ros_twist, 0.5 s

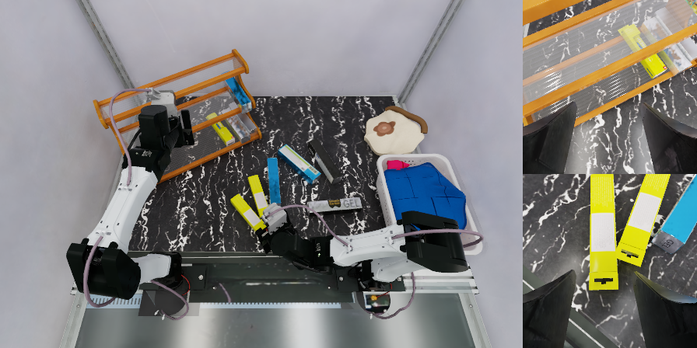R 135 13 82, 70 57 -42, 63 -78 0, 60. L 383 281 260, 90 5 -44, 6 -100 1, 68. Camera -170 9 941, 51 2 -86, 1 -100 -2

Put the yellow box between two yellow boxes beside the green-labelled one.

right_twist: {linear: {x: 0.006, y: -0.004, z: -0.001}, angular: {x: 0.02, y: 0.00, z: -0.06}}
right_gripper: {position: 0.060}
left_twist: {linear: {x: 0.004, y: 0.009, z: 0.004}, angular: {x: 0.00, y: -0.01, z: 0.08}}
left_gripper: {position: 0.068}
